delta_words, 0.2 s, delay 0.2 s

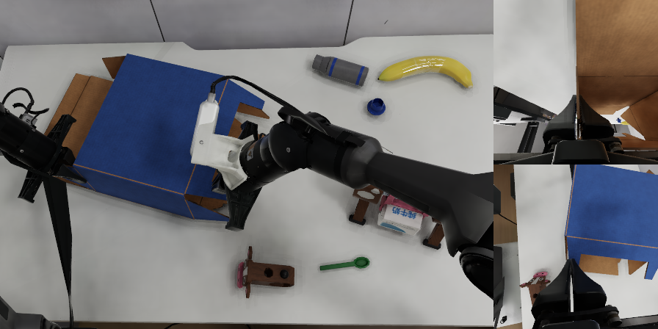R -78 692 262, -53 85 7, 14 1 99, 0. L -347 781 320, 47 87 -17, 29 3 96, 2. Camera 851, -5 92 40, 100 5 0

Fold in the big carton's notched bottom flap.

R left 2 down 45 away 8 ccw 1 L down 1 near 3 tipaway 0 close 2
